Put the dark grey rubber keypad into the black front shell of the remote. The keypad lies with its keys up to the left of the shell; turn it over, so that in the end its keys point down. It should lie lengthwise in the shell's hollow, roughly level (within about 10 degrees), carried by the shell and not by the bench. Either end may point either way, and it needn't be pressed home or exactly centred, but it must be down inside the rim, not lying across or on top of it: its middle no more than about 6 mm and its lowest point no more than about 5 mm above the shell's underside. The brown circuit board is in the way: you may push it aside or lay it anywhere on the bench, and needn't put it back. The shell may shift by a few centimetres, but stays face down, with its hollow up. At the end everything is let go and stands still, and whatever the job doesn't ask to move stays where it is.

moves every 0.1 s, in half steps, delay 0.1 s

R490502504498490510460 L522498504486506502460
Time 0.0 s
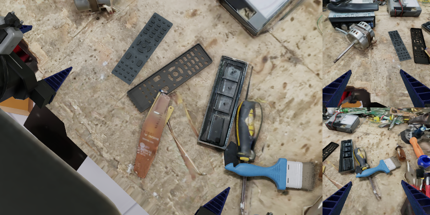C580 R541697242540559571587500451104e484633139 L454698311557559557570501428103e372635227

R477504507496480520460 L546496510471512504460
R478500511494474521463 L564486521471512507469
R475502514492474521482 L565492523472510511488
R472504517489474518493 L571496523472508514500
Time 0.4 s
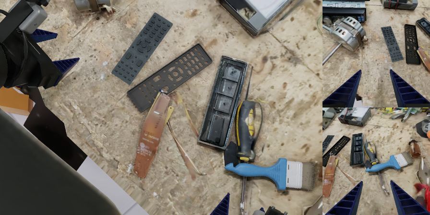C580 R536698243523565573592511461059e497632135 L461700311557571541566490425061e373643240

R465506518488476516500 L568504523473506518500
R456510523483478515500 L571508523477502523500
R447512528479478513500 L569514522480498526500
R441512533475482508500 L566518517483494526500
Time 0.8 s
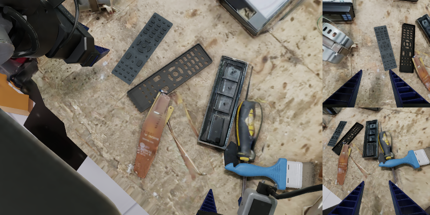C580 R527701247499576565595521477053e517636140 L476702315544587521566484427058e393658269

R440514534473486505500 L559522515484490527500e597494596
R457504530484492503500 L539514508490494516500e552484577
R460508527483496499500 L530516513495494518500
R446520526472500498500 L536526511490488525500
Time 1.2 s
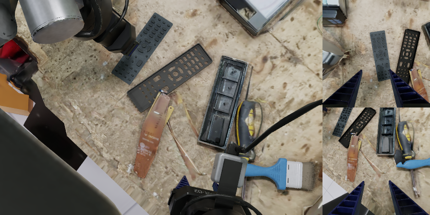C580 R517703252492586551596520480053e522648156 L486705318528595515573488433058e412658286

R456510528484498500500 L534516508493492517500
R457510527482502497500 L529520509495488518500e556470549
R452520524471508494500 L535530509493482525500e574458554
R457508527485500498500 L527518513497490518500
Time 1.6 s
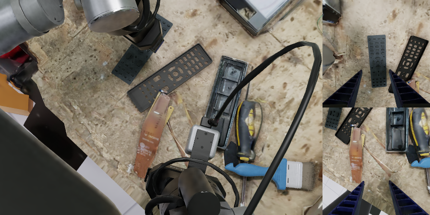C580 R508707257495593535596514474053e520657174 L493710319513599510580496441058e425654293

R470510518485502498500e517504568 L508506503498498507500
R471514515480508496500e519502579
R469510522483504493500 Le490484528
R482506510489502496500 Le488480535
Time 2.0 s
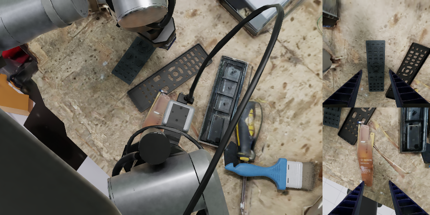C580 R501709261498597523595509469053e521659191 L495712320507599509582499443058e432651297

R487506509492502497500e548482551 L500498506
R488508508490504495500
R491506511492502494500
R490504506493504498500e524482543 Le488482529
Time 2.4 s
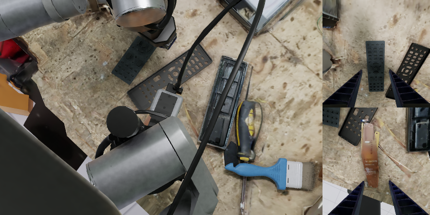C580 R497710263501599516594505465053e526657202 L495712320507599510582500443058e431649300

R492504507493502498500e522484537 Le490478530
R497504505495502497500
R494504505495502497500
R493504504495502497500e512486532
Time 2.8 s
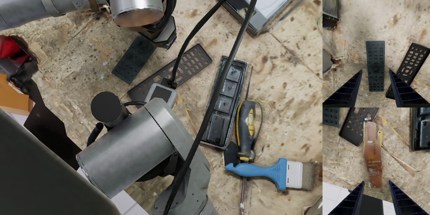C580 R495711264503599512593502463053e529654209 L495712320507599510582500443058e430647303

R494502505e519482531 Le491482524
R501502504 Le493482522
hold
hold
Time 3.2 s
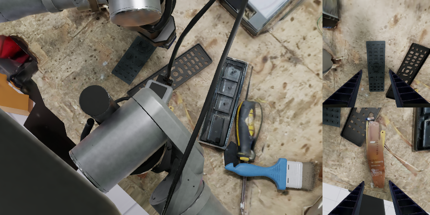C580 R494711265503599510593501462053e531652213 L495712320507599510582500443058e429645305

hold
hold
hold
hold
